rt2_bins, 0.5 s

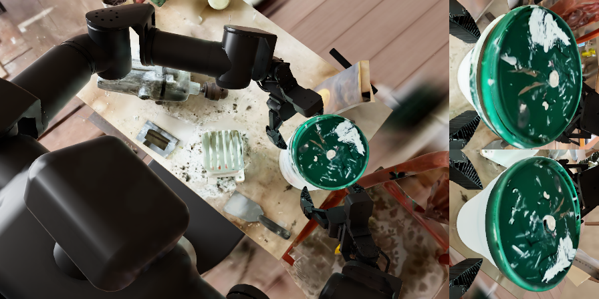R 345 -279 133, 49 51 -71, 73 -69 0, 105. L 409 -159 133, -15 -68 -72, -98 22 0, 105. Camera 160 -88 1017, 10 8 -99, 62 -78 0

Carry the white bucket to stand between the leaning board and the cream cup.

0 128 127 149 127 128 129 0 129 128 150 127 128 128 0
